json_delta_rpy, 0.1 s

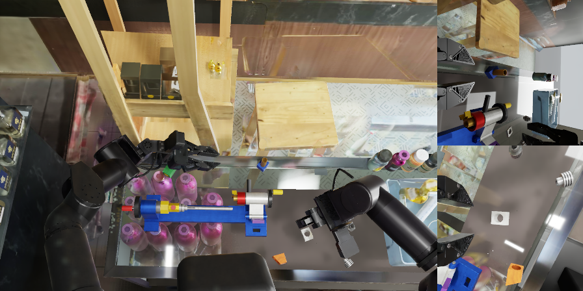R 326 -289 95, 10 9 -99, -43 90 4, 44. L 517 9 111, 8 -88 -47, -100 -9 -1, 28. Camera 52 12 1342, 39 -1 -92, 2 -100 2

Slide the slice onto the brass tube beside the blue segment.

{"right": {"position": {"x": -8.7, "y": -5.1, "z": -6.9}, "rotation": {"roll": -1.3, "pitch": 0.9, "yaw": -1.1}}}
